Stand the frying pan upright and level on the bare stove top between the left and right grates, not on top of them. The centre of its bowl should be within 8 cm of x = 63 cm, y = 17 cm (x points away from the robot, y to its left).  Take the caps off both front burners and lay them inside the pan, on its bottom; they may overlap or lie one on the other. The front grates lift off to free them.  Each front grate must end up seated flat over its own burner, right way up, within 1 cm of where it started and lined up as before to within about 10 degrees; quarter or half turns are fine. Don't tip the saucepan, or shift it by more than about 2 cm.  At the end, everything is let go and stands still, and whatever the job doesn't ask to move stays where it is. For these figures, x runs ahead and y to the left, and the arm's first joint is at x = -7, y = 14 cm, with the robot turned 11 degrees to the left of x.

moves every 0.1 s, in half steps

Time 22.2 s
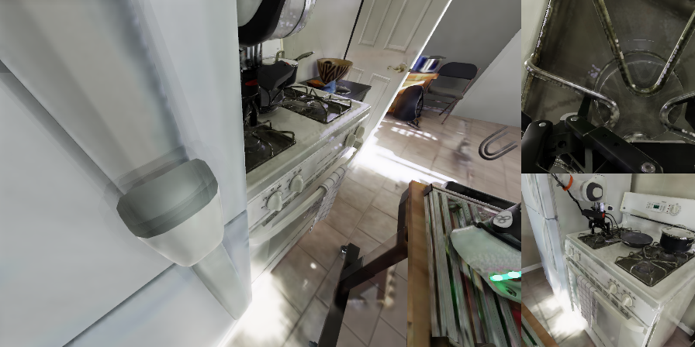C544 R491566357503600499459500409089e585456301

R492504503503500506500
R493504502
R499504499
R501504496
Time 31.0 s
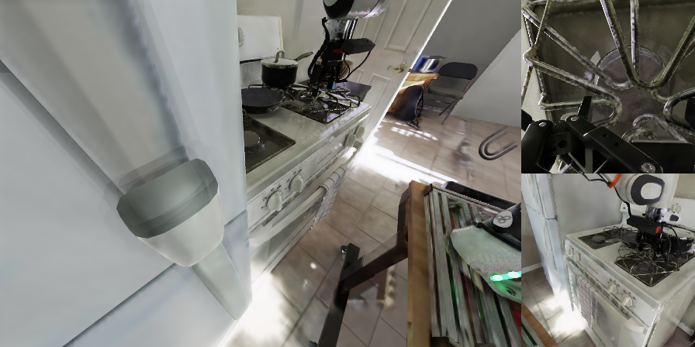C544 R562558423501600499421500438088e606450320

R498430490
R498404484
R477406466503496500500
R457422450503492497500
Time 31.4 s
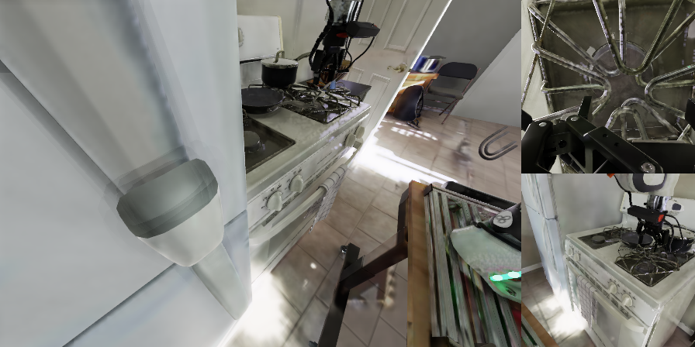C544 R560548423499600499422498437088e608448318

R424454423503488497500
R398480407503486494500
R384496396503484494500
R379502392503484494500
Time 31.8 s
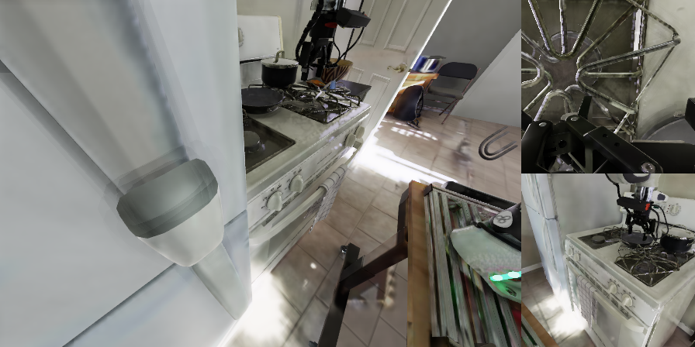C544 R542543409498600498429497430088e607446313

R382502392504482496500
R384500396504482496500
R384498399507482496500
R381496404507484496500
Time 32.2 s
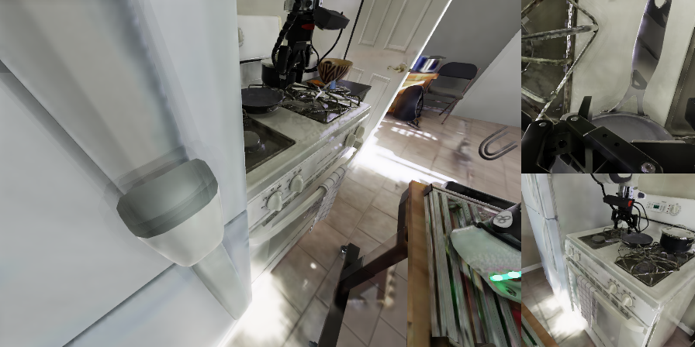C544 R525543393498600497437497423088e604446309

R378498407507484496500
R374500412507484496500
R373510416506482494500
R373516419506482494500
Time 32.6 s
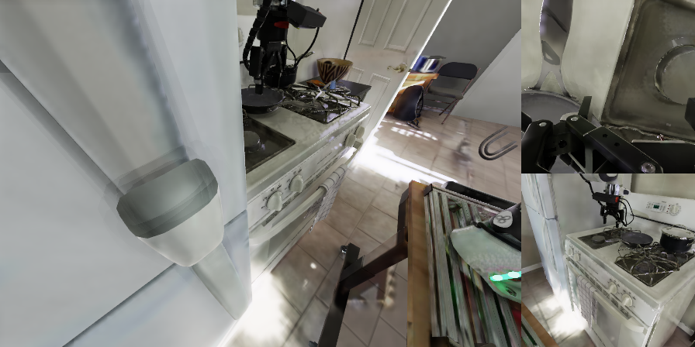C544 R503543375498600497447496415088e598449306

R384532433506486494500
R394546445508490494500
R413566463507496496500
R426582476507500496500
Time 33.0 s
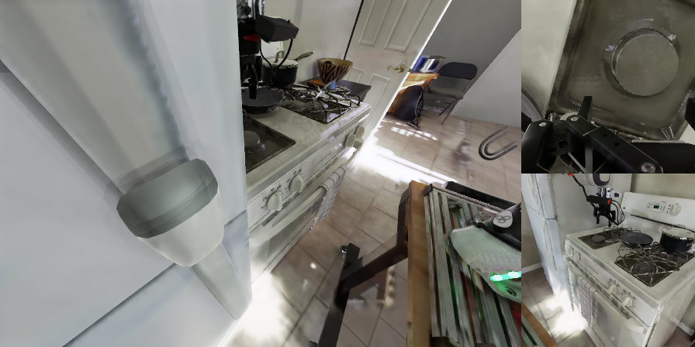C544 R488549363499600497454497411088e589454306

R436592488508502497500
R438598495508504500500
R448588499508504500500
R456574502507504501500
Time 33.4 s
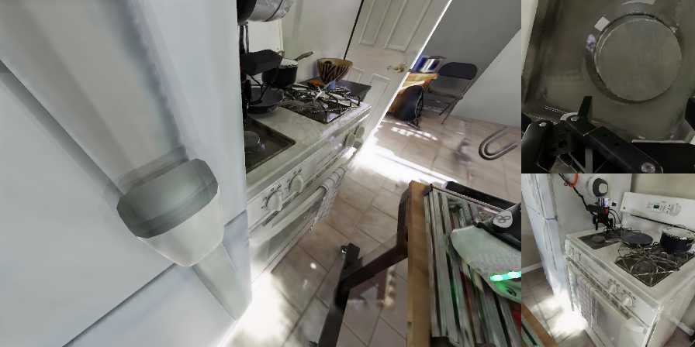C544 R482563361502600497454498411088e582461307

R466556503507504501500
R473544505507504504500
R479538505507504504500
R482536505506506503500
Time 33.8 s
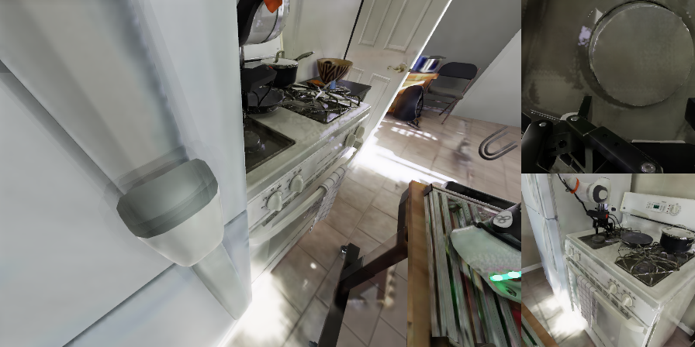C544 R480569361502600498454499411088e579465308

R486528503506506503500
R486518503506506503500
R486510503504504504500
R484504502504504504500
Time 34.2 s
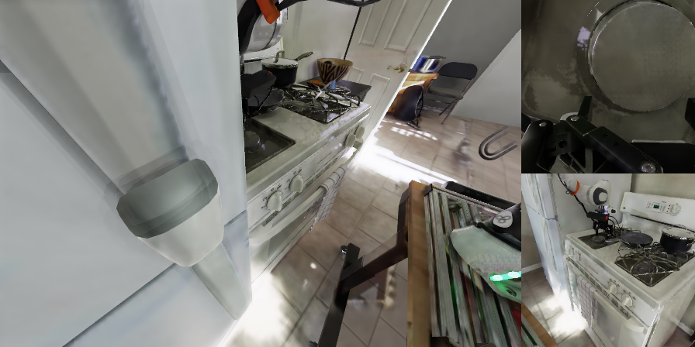C544 R480572361502600498454499411088e578466308

R484504502504504504500
R486504503504504504500
R489506503504504504500
R493506502
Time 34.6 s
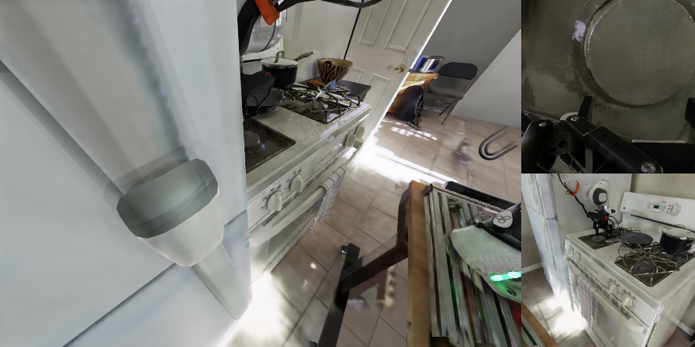C544 R478572361500600499453499412088e578466308

R499504501
hold
R504500501
R506498500
R506498500
